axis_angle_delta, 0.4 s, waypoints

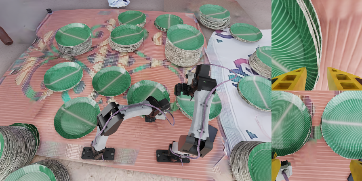R 285 -279 299, 46 1 -89, -3 -100 -2, 94. L 232 -83 79, 27 4 -96, -96 -1 -27, 27. Camera -185 -5 982, 57 2 -82, 3 -100 0

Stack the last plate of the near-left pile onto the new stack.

right position: 0.0 0.0 0.0; gripper: 9.4
left position: -0.6 3.1 5.7; rotation: -0.05 -0.03 1.00 12.5; gripper: 2.8
